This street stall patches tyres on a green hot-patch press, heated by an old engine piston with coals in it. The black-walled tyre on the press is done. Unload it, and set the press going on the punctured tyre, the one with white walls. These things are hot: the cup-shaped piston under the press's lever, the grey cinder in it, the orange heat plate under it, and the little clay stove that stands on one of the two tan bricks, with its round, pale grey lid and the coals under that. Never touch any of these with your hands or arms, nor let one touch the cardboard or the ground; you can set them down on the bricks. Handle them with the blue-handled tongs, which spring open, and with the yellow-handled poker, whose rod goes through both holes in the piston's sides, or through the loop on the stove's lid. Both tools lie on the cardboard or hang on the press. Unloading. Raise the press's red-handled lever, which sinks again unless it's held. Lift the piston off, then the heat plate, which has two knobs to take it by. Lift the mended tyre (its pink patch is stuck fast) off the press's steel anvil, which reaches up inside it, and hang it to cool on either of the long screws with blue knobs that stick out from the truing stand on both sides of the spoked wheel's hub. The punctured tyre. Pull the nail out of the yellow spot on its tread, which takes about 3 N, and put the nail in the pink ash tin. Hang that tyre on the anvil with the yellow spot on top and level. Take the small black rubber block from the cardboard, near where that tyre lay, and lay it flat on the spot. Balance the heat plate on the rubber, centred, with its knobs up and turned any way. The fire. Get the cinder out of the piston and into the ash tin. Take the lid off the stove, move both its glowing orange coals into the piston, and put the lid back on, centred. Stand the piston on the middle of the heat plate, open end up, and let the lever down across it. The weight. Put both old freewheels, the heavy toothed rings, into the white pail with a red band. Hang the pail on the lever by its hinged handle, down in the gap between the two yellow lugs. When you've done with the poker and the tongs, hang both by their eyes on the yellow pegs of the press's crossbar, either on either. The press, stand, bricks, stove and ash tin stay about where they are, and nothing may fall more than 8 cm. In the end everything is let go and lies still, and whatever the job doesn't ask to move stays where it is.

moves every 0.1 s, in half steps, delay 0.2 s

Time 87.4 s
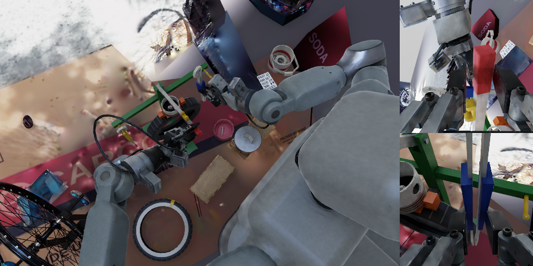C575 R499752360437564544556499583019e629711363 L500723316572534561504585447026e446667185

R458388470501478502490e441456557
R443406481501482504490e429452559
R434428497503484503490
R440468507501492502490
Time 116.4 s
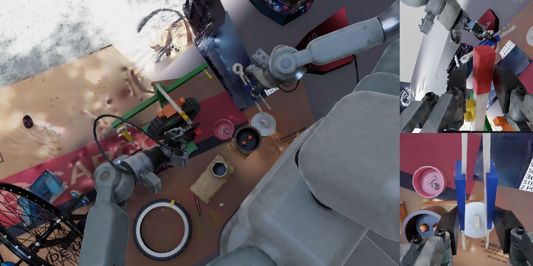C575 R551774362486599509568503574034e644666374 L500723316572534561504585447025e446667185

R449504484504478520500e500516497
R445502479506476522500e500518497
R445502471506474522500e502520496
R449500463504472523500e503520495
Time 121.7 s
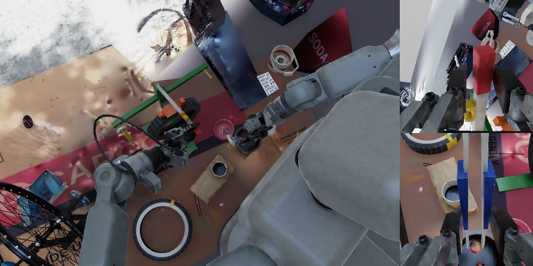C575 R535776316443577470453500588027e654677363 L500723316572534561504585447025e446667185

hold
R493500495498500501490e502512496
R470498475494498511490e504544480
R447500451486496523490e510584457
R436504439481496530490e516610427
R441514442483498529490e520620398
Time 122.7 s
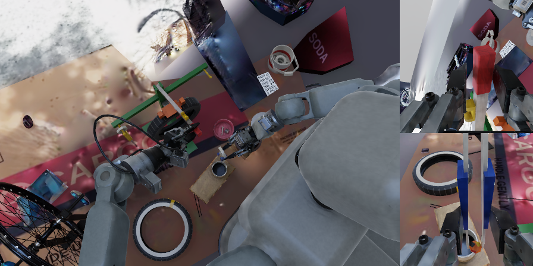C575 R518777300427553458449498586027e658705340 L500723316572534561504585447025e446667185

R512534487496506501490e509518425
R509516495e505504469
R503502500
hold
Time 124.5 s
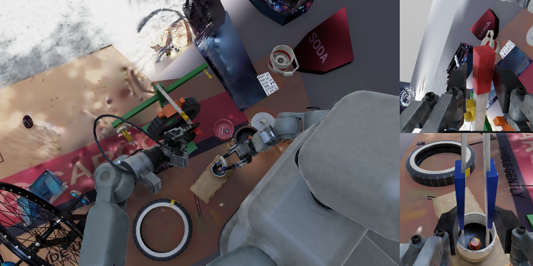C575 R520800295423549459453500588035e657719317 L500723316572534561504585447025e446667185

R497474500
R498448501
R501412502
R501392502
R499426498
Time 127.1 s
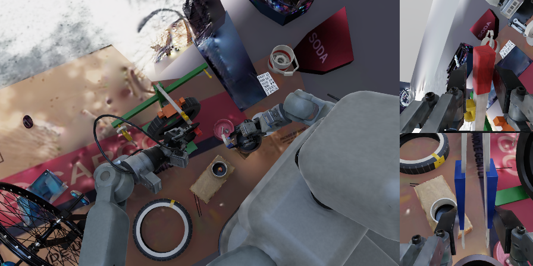C575 R529781317432570477466497594035e657719289 L500723316572534561504585447025e446667185

R523496517500510494500e490500474
R503496503
hold
hold
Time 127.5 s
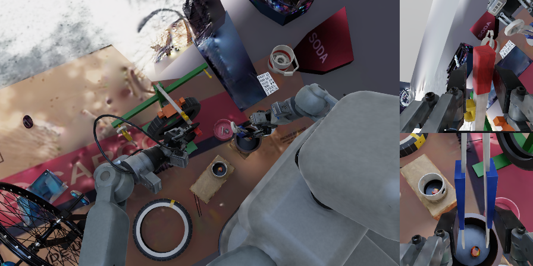C575 R540781325438577486478500598035e654718276 L500723316572534561504585447025e446667185

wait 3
R501506502
R503514503
R510532502e513494518
R513544502e517492522
R514546495
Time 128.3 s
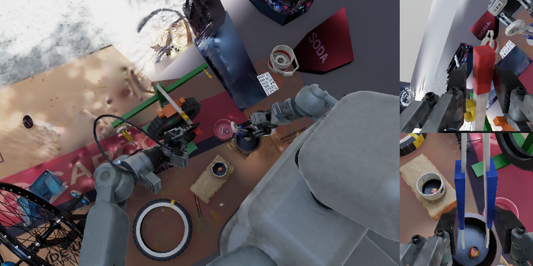C575 R539782326437576487478499598035e654718276 L500723316572534561504585447025e446667185

R510540496
R509536498
R507534499e513496524
R503520497499500498480e513496524
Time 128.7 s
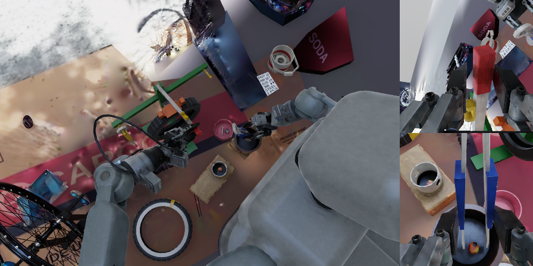C575 R542790326437577487478499598035e656717278 L500723316572534561504585447025e446667185

R503510495497498497480
R502502496499498498485
R500502497500498500490
R500502497500500500490
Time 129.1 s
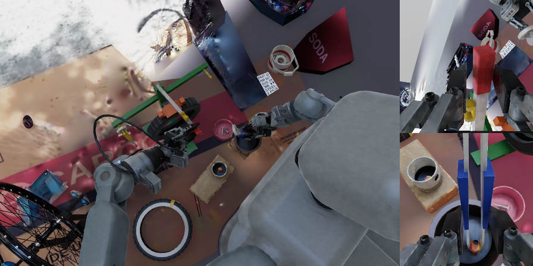C575 R542793326437577486478499598026e658716281 L500723316572534561504585447025e446667185

R500502497499500498490
R497478497
R493452495
R486418496
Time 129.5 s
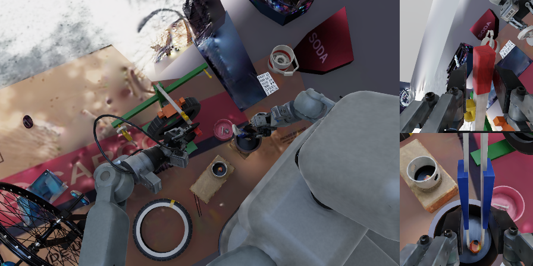C575 R542793326438577486478500598026e658716281 L500723316572534561504585447025e446667185

R485398495
R489432496
R494476500
hold
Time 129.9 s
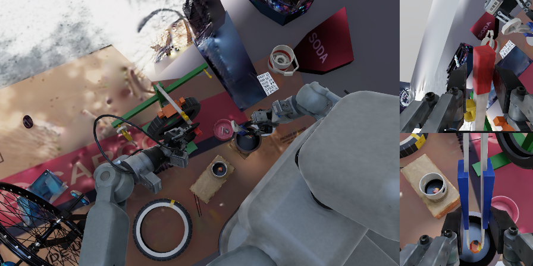C575 R540778325438577486478500598026e659715283 L500723316572534561504585447025e446667185

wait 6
R490500495500498503490e502500506
R466498482501490510490e502504527
R433496463500482521490e502510554
R412494442498476528490e502514578
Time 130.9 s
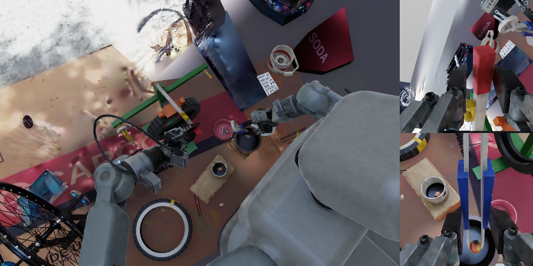C575 R538776325437576485476500597026e660715285 L500723316572534561504585447025e446667185

R407498422497474530490e499512599
R415502409492474528490e497506615
R438510405490476525490e493498620
R463522413487482519490e491488617
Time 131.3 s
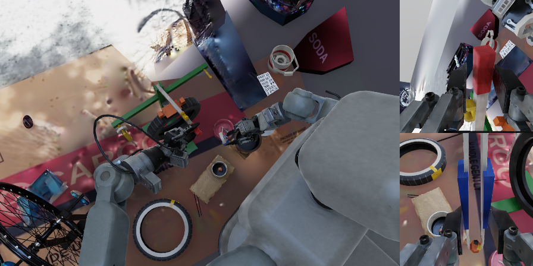C575 R521774312426562473462495592026e660716301 L500723316572534561504585447025e446667185

R489536427486488512490e490480610
R509544450488492505490e488476598
R522546470492498499490e489474581
R524540485496500498490e492476560
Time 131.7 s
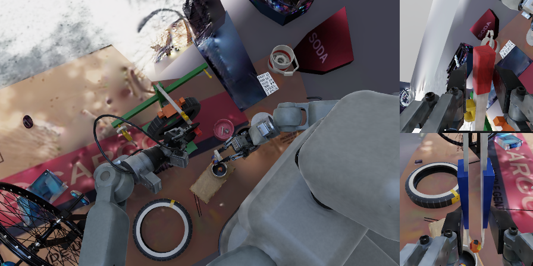C575 R514778297422548460453497588026e659714324 L500723316572534561504585447025e446667185

R518526490496500498490e493486535
R506510498e496494514
hold
hold
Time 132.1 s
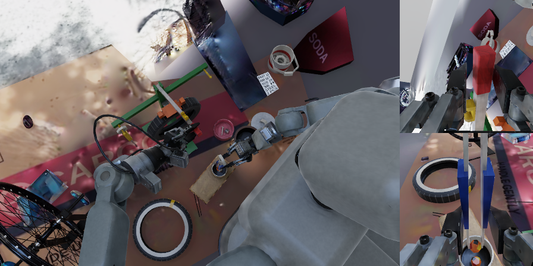C575 R518785294423548458453501588026e657710335 L500723316572534561504585447025e446667185

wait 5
R500506500
R500514500
R503528500500500503490
R503538500
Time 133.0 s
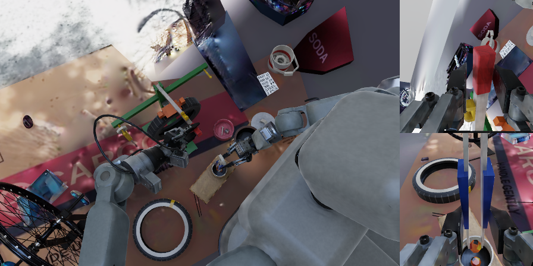C575 R517785294422547459453501588026e657710335 L500723316572534561504585447025e446667185

R507546502
R504544502498500501490
R503528500498500501514
R503514500500500500507
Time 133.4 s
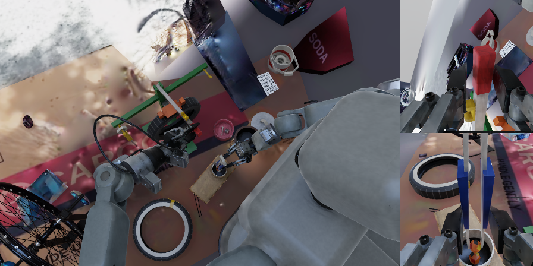C575 R518792295421546459453500589026e656713334 L500723316572534561504585447025e446667185

hold
hold
hold
hold
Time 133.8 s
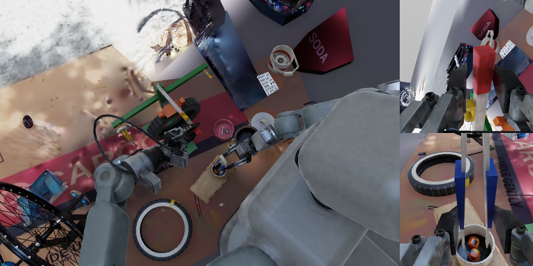C575 R518795295421545459454500589035e655714333 L500723316572534561504585447025e446667185

R500482497
R500464497
R499432498
R498410501
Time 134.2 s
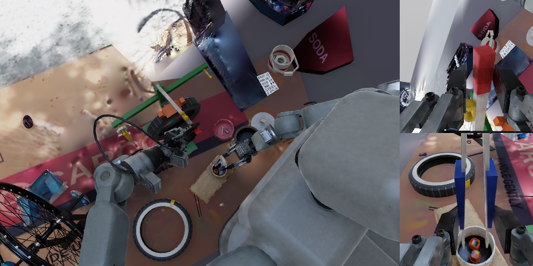C575 R518793294421545458453500588035e656713334 L500723316572534561504585447025e446667185

R497436500
R499476498
hold
hold
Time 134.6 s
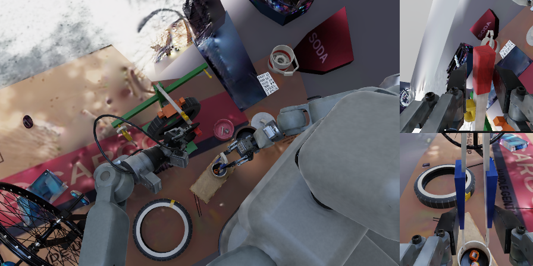C575 R518780294421545458453500588035e658707337 L500723316572534561504585447025e446667185

hold
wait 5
R497498505499502498500e500500503
R490494519497508500500e498498507
R477488541496516498500e498496513
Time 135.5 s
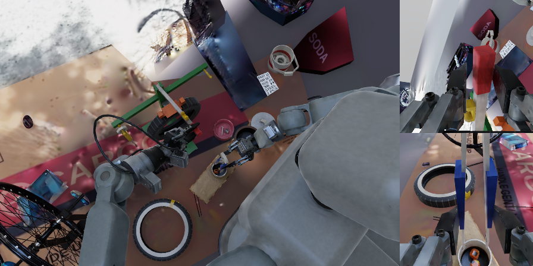C575 R518781295421545458454501589035e659707337 L500723316572534561504585447025e446667185

R470486560495524497500e495494518
R468484579495530497500e493490525
R471488592493534492500e491486529
R476492600492538488500e491484532
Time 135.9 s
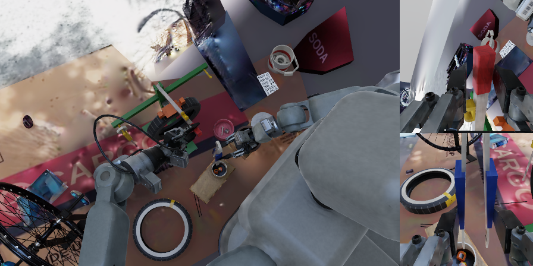C575 R514779305417546469468505595035e658706340 L500723316572534561504585447025e446667185

R484494610492542485500e489482533
R497502612493542483500e491478535
R510508608493542480500e491476535
R524514604495540476500e491474535
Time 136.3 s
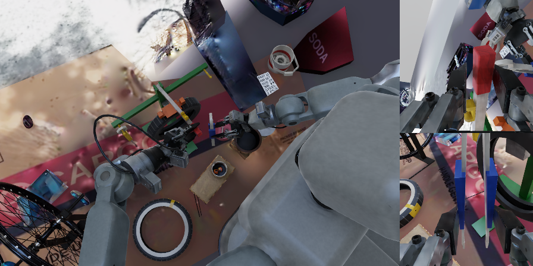C575 R510779328416553492499514599035e656702346 L500723316572534561504585447025e446667185

R538518592495538473500e491472535
R551518583493536471500e491472532
R561520569494532468500e492470531
R567516558496528469500e492470528
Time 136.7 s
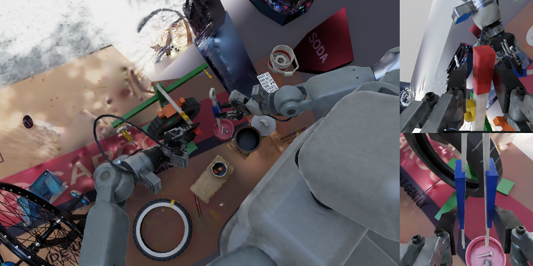C575 R518783349429570513533516593035e655697353 L500723316572534561504585447025e446667185

R569512546496522469500e494472524
R572510533495518470500e494474521
R565502528498516473500e495476518
R557498522500512476500e495478515
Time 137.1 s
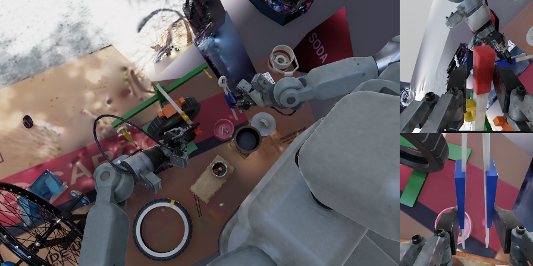C575 R534788360453585521554509584035e653691358 L500723316572534561504585447025e446667185

R544496514500508482500e495482512
R533496508499506487500e497486508
R518496505499504493500e498492504
R506498500e498498501
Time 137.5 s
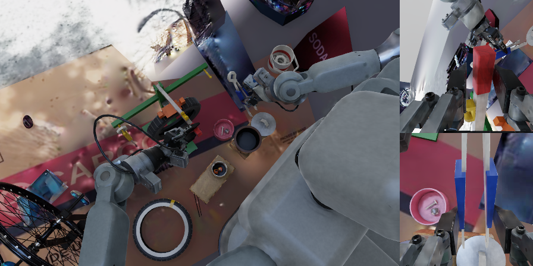C575 R546788364469592524562500578035e653687361 L500723316572534561504585447025e446667185

hold
hold
hold
hold
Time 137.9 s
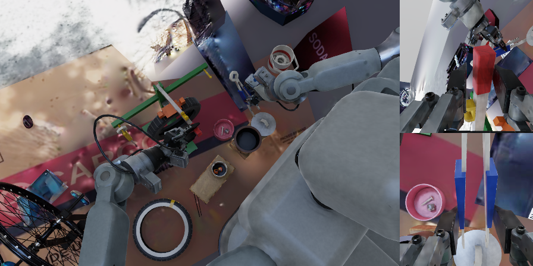C575 R548788364472593523563500577035e652686362 L500723316572534561504585447025e446667185

hold
R504508499497502497500e495502504
R519526494491508489500e485504513
R536546487483514480500e474504522
R545550487479516476500e469504525
R540542491482514479500e470500524
R527526500490510485500e480498517
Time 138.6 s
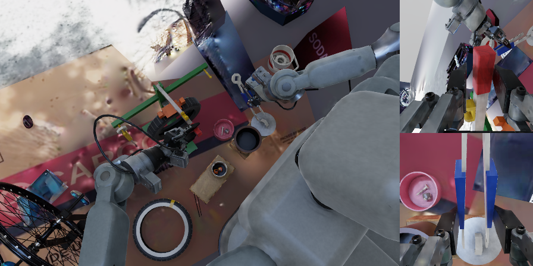C575 R553794362483597516569500573035e649686365 L500723316572534561504585447025e446667185

R511512504498504494500e491500508
R500504500
R500504497
hold
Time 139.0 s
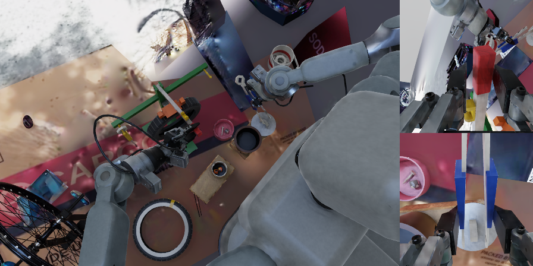C575 R558798361492599511573499569035e646686368 L500723316572534561504585447025e446667185

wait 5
R500506500
R500510500
R502518499499500498500
R502524499
R503528500
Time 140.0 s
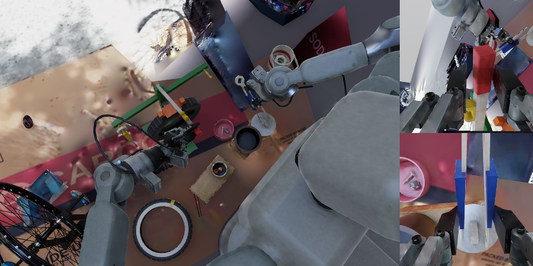C575 R557800361492599511573499569035e645687367 L500723316572534561504585447025e446667185

R504530499497500497500
R506518498497500497477e491502505
R503506500499500498477e495494507
R500500503500500500483
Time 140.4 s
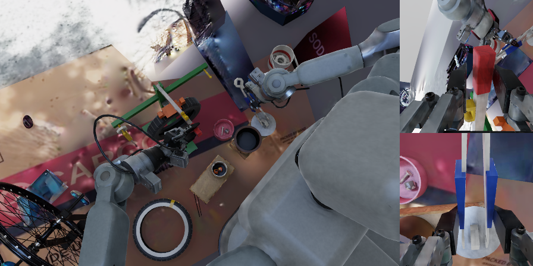C575 R558805361493599509573499569032e644690367 L500723316572534561504585447025e446667185

R500498503500500500489
R501498502500500500489
R503498503500500500489
R503484503
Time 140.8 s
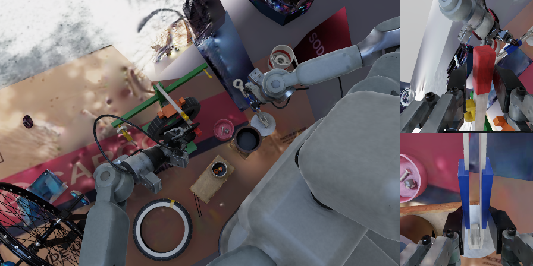C575 R558805361493599509572499569024e643689368 L500723316572534561504585447025e446667185

R503470503
R500446506
R498430507
R497424508
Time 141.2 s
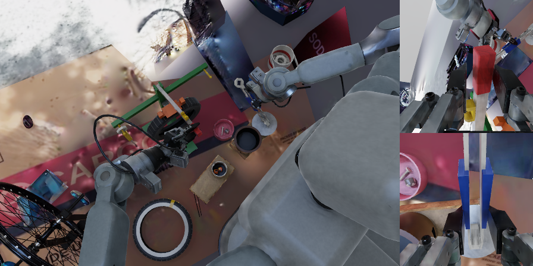C575 R559802361493599508573499568024e644687368 L500723316572534561504585447025e446667185

R497424505
R500422506
R500422506
R497452505
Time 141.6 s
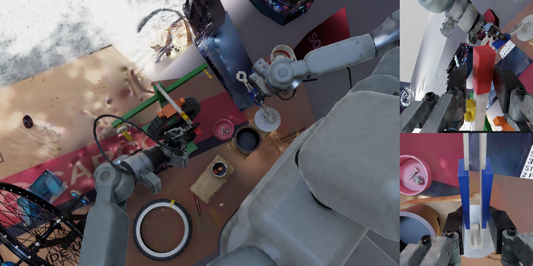C575 R559788361493599508573499568024e647678369 L500723316572534561504585447025e446667185

R495482504
hold
hold
hold
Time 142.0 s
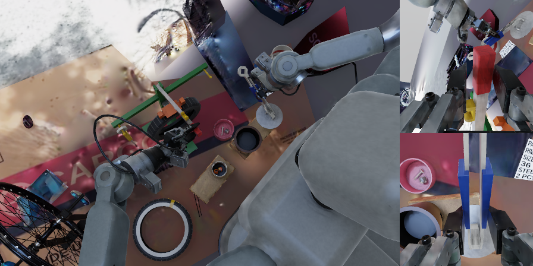C575 R559780362493599509573499569024e648674369 L500723316572534561504585447025e446667185

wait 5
R486488491
R473476481
R446462462
R431454451
R430474444
R438498445e434560518
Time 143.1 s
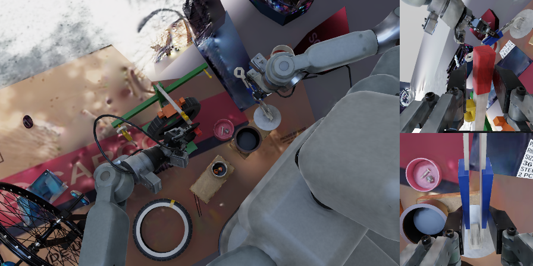C575 R554774357495599509573498568024e644680371 L500723316572534561504585447025e446667185

R464508459e452524518
R470520463
R466532458
R472532456
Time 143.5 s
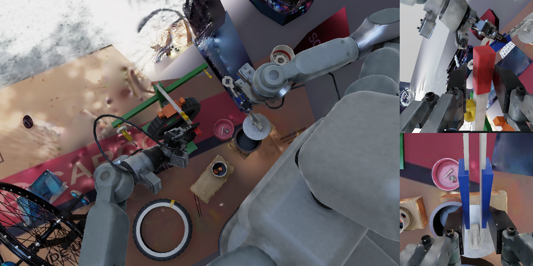C575 R543773348493599509573499569024e633691374 L500723316572534561504585447025e446667185

R482532468e461514510
R483536472e459506514
R488530484
R496526493
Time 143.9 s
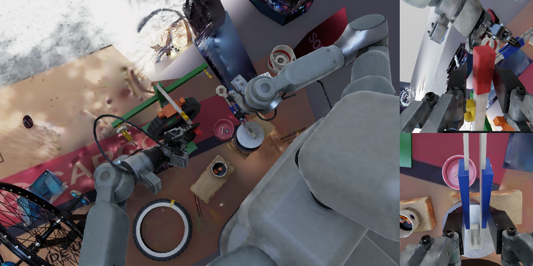C575 R538779341493599509573499569024e625698374 L500723316572534561504585447025e446667185

R500526500
R502528496e488488511
R503518495500500500514e489486512
R501506502502500499509
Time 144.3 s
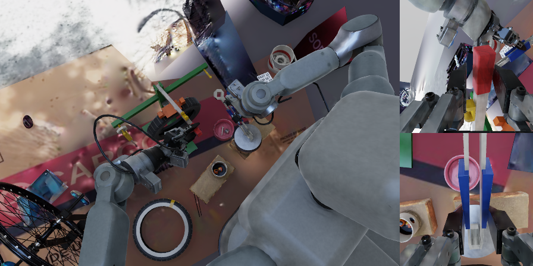C575 R536784340492599509572499569024e622699375 L500723316572534561504585447025e446667185

R501502502500500500505
hold
R502504499
R500504497
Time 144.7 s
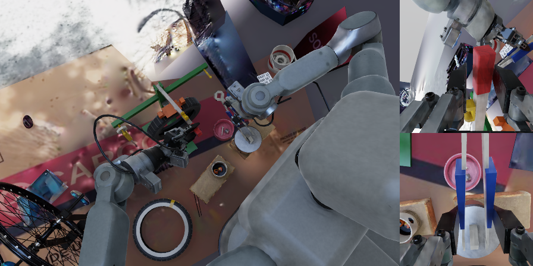C575 R536785340492599509572499569034e621697376 L500723316572534561504585447025e446667185

R500490497
R500474497
R497444500
R497424503e489456523
R493448504e489464521
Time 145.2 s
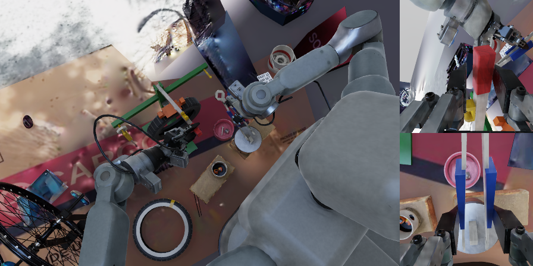C575 R537781339493599509572499569034e621696377 L500723316572534561504585447025e446667185

R495482504
hold
hold
hold
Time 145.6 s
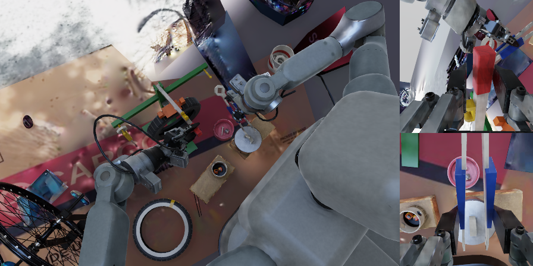C575 R536773340492599509572499569034e620691379 L500723316572534561504585447025e446667185

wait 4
L502514496505500503500
L506528492511500506500
L512548484518500511500
L514562480523500514500
L511548482515498508500
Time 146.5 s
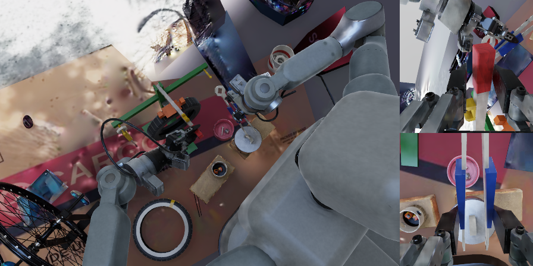C575 R537773339492599509572499569034e620691379 L500727315570534563499588453025e447669184

L509550486515498508500
L508560488522500516500
L507552486514500509500
L503554492514498509500e496510511
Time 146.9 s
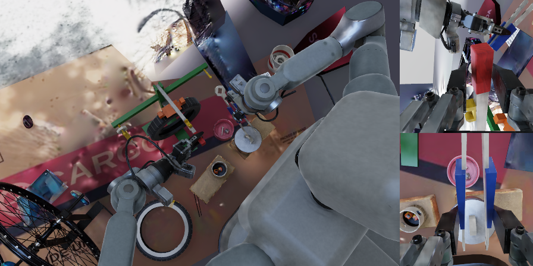C575 R537773339492599509572499569034e620691379 L503738312567530568490594468025e449673181

L502566496522498516500e495516518
L505558490515500511500
L501552492512500508504
L497554497516500512500
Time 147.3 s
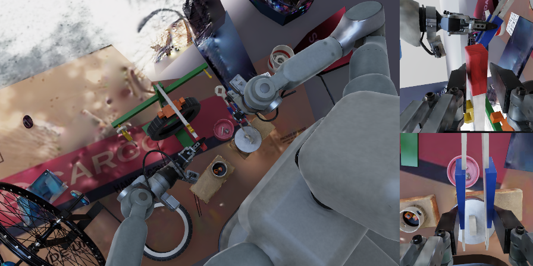C575 R537773339492599509572499569034e620691379 L504749311564527572481596481025e449677183

L499552496511498509515
L497538497508498506513
L478514474504500505518
L463498455500500500512
